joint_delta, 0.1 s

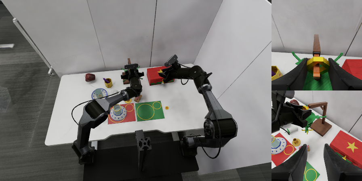R joints 3 78 -69 47 51 -61, 353 -169 329, 57 59 -58, 72 -70 0, 29. L joints -53 118 -89 84 49 -104, 465 6 241, 93 6 -36, 7 -100 3, 34. Camera -181 10 975, 55 -2 -84, -7 -100 -1

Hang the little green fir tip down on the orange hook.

R500500500500500500501 L500499503500499498466
